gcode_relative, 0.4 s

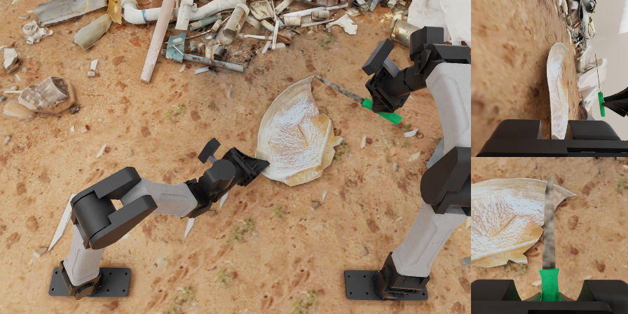R 442 -377 149, 28 35 -89, 81 -59 2, 23. L 310 -78 51, 71 -62 -34, 9 -40 91, 4. Camera -29 -6 910, 39 1 -92, 1 -100 -1

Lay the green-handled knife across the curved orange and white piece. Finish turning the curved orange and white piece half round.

T1 G91 G1 X-8.9 Y5.6 Z3.1 A0.2 B-0.1 C1.7 S0.0
T2 G91 G1 X-20.1 Y16.9 Z5.5 A-1.4 B0.5 C-22.6 S0.0
